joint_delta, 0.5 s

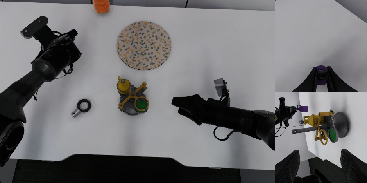R joints -4 101 -36 88 61 -56, 302 -141 149, 30 86 -42, -14 -39 -91, 60. L joints -21 121 -90 48 54 -94, 490 266 121, 44 47 -77, 73 -68 0, 13. Camera 104 -28 872, 31 1 -95, 4 -100 0

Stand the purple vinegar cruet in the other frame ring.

R500500500500500500501 L472413542498517510487
